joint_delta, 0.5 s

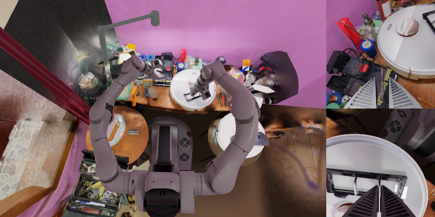R joints 38 -29 -139 -76 -56 60 -5, 575 -201 299, 12 10 -99, -50 87 3, 4. L joints 7 29 67 -71 -19 47 -58, 716 23 351, 33 -47 -82, -93 -30 -21, 24. Camera 41 -7 1407, 36 1 -93, 2 -100 -1

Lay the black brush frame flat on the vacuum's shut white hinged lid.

R498505499508498505491530 L500500501501500498502501
